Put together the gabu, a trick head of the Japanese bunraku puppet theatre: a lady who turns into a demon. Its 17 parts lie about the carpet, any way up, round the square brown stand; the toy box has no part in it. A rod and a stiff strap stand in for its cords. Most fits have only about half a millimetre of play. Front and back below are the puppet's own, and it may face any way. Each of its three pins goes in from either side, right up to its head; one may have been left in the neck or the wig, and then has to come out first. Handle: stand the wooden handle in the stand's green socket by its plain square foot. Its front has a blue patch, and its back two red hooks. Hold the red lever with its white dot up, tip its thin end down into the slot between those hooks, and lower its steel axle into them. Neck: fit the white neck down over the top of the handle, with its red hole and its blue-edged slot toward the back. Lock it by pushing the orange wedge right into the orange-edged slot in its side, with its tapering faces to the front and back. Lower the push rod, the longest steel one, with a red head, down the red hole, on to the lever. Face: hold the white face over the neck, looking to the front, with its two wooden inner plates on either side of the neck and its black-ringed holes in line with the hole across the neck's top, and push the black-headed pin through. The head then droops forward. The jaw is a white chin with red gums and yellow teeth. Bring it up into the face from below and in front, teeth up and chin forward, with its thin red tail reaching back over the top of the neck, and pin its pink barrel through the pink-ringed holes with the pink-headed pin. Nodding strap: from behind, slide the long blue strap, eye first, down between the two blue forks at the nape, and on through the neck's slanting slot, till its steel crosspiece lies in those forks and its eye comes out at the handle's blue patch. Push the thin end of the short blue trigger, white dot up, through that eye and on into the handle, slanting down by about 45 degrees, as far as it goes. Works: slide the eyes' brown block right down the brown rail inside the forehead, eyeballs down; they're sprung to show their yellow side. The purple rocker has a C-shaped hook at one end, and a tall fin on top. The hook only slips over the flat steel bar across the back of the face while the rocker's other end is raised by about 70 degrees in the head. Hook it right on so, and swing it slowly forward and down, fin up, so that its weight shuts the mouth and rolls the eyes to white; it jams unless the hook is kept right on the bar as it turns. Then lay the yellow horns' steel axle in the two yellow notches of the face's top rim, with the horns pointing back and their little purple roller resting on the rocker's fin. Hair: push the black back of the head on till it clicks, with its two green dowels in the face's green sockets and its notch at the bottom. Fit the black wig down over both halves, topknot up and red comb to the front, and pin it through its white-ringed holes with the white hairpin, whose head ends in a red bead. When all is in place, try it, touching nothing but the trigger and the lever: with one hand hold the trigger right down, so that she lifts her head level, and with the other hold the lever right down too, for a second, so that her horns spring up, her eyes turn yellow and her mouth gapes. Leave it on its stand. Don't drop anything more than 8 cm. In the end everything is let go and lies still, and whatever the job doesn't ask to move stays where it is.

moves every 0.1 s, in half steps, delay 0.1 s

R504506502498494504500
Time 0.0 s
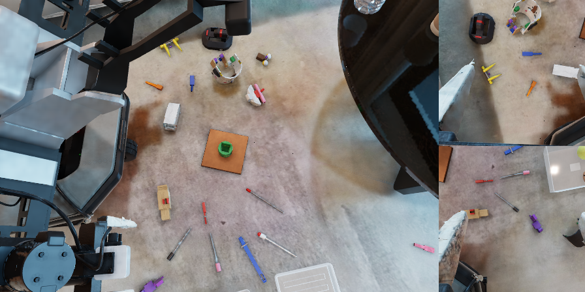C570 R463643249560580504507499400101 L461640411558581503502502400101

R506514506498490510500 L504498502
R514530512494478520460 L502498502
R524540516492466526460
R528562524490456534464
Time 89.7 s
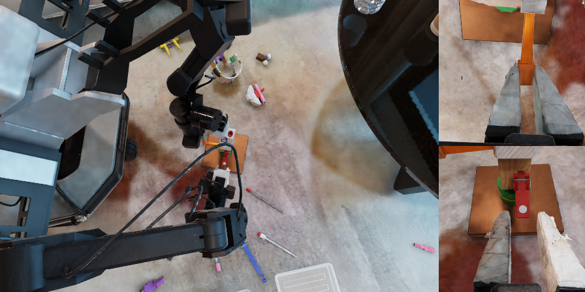C570 R504726313520537591597502477022 L487718331521597493485496401015

L494500498
L496500498
hold
hold
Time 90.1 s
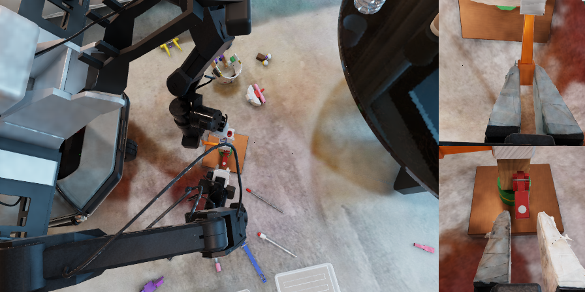C570 R504726313520537591597502477022 L487718331521597493485496401015

hold
L496500502500502502490
L494500506498502504490
L494500506
L498500506498502502490
L500502504
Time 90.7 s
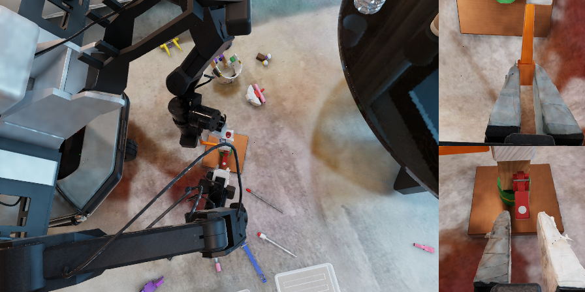C570 R504726313520537591597502477022 L485717331519598491483494402015

L502502506
L504502506
L504502504
L504502504
L504500504
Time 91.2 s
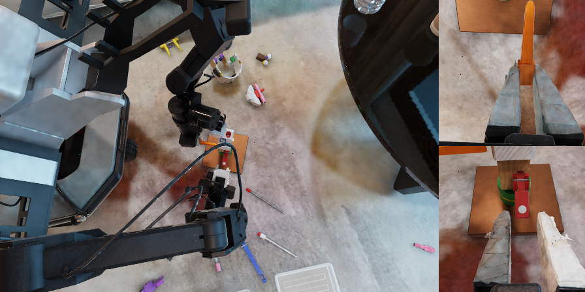C570 R504726313520537591597502477022 L485718332518598491483494402015

hold
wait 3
L498502500
hold
hold
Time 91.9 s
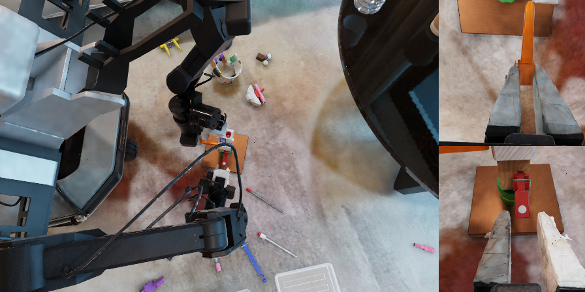C570 R504726313520537591597502477022 L485718332519598491483494402015

hold
L500502500
L500502500502498500490
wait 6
L502500498
hold
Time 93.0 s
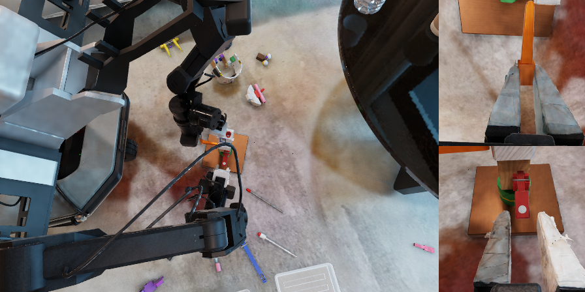C570 R504726313520537591597502477022 L485718332518598492483495402015

L504500498
hold
L504500498
hold
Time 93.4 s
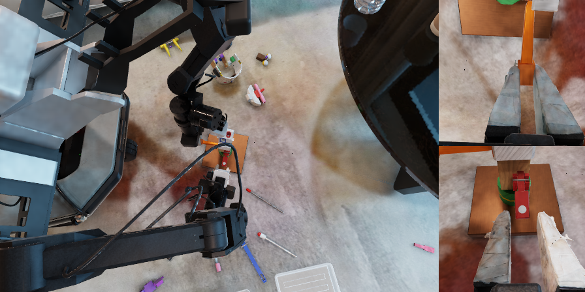C570 R504726313520537591597502477022 L486718332519598492483495402015

L504500498
L506500498
L510500498
L512498498
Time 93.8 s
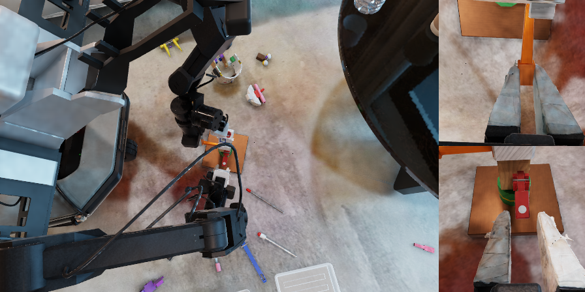C570 R504726313520537591597502477022 L487718332519598492483495402015

L510498498
L506500500
hold
hold
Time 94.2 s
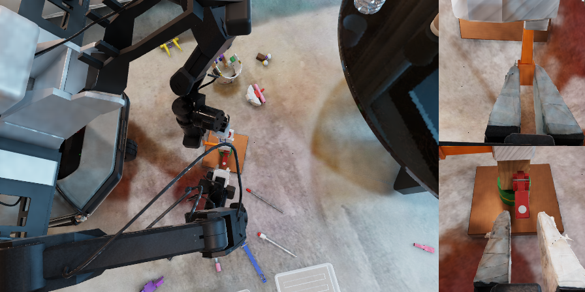C570 R504726313520537591597502477022 L487718331518598492483495402015

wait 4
L510500500
L520500498
L526502496502500498490
L530504496
L530502496502500498490
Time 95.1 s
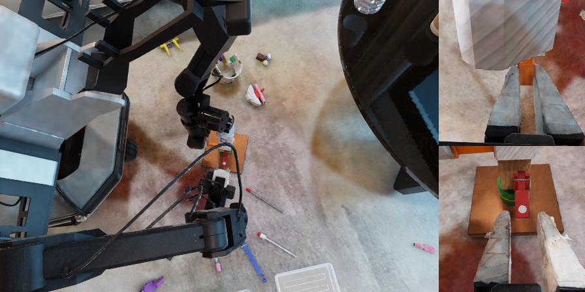C570 R504726313520537591597502477022 L492718331519598492484496401015

L528502496
L524502496500502498490
L520502496
L514502498
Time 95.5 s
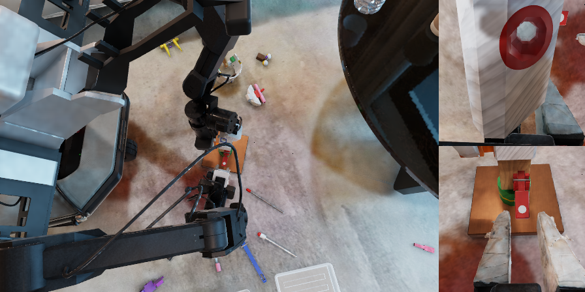C570 R504726313520537591597502477022 L497718330520598493483497402015

L512502498
L512502498
L510502498
L510502498
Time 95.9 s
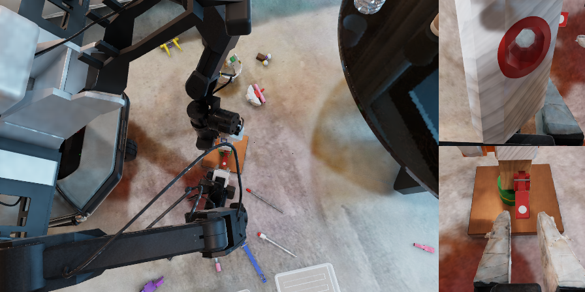C570 R504726313520537591597502477022 L497718330519598494482497402015

L510502498
L510502498
L510502498
L510502498
L510502498
L510502498
L510502498
L510502500
L510502500
L510502498
L502502498
L496504498498498502490
L500502500
L502502502
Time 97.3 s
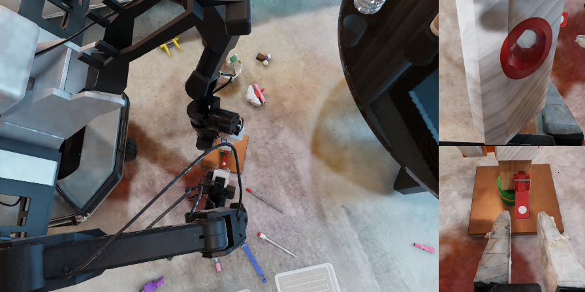C570 R504726313520537591597502477022 L497718330518598493482497402015

L504500502
L504498502
L502500500
L502502498
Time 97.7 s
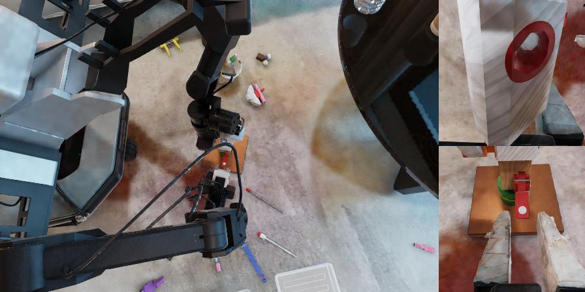C570 R504726313520537591597502477022 L497718330518598493482496402015

L504504500
L504504500
L508502502
L510502502
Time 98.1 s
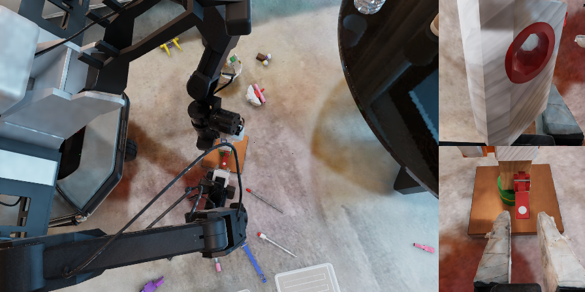C570 R504726313520537591597502477022 L497718330517598493482496402015

L510500500
L510498500
L510500500
L510504500
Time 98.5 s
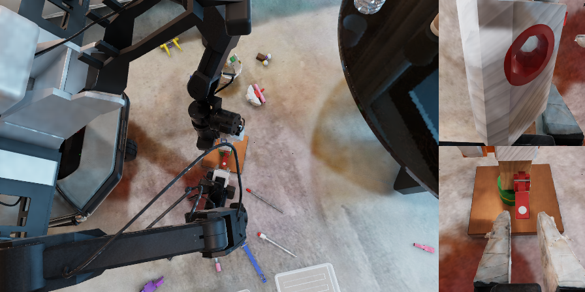C570 R504726313520537591597502477022 L497718330517598493482496402015

L510502500
L510502500
L510502500
L510502500
L510502500
L510502500
L510502500
L510502500
L510502500
L510502500
L510502500
L510502500
L510502500
L504502500
L496502500500498500490
